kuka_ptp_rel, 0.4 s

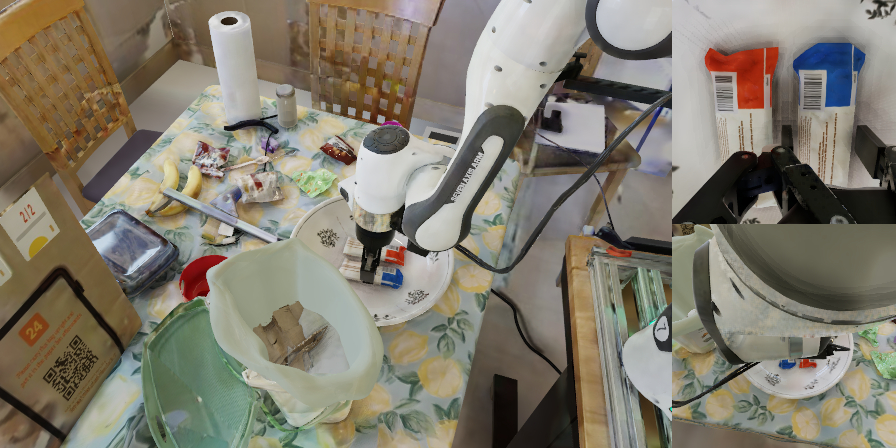R joints -35 38 13 -127 -30 164 5, 500 -156 32, 1 -1 -100, 2 100 -1, 51. Camera 441 465 902, 13 -63 -76, -98 -21 0

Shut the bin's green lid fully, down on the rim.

PTP_REL {A1 -0.77, A2 -15.50, A3 5.04, A4 -13.33, A5 -2.04, A6 3.36, A7 -4.31}
GRIP(51.1)
